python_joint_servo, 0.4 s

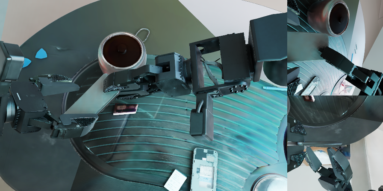R joints -98 -52 109 -107 15 -32 9, 390 33 157, 1 87 -50, 0 50 87, 8. L joints -19 63 -15 -134 82 55 -10, 373 78 135, 29 -79 -55, -82 -50 28, 82. Camera 151 0 708, 38 -5 -92, -2 -100 5
right.servo_j([-1.714, -0.911, 1.903, -1.867, 0.260, -0.566, 0.163])
right.gripper.move(0.008)
left.servo_j([-0.337, 1.091, -0.264, -2.334, 1.435, 0.964, -0.166])
left.gripper.move(0.082)

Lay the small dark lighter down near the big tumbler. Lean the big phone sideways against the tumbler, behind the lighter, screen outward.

right.servo_j([-1.716, -0.913, 1.900, -1.868, 0.260, -0.566, 0.164])
right.gripper.move(0.000)
left.servo_j([-0.335, 1.094, -0.262, -2.334, 1.434, 0.964, -0.168])
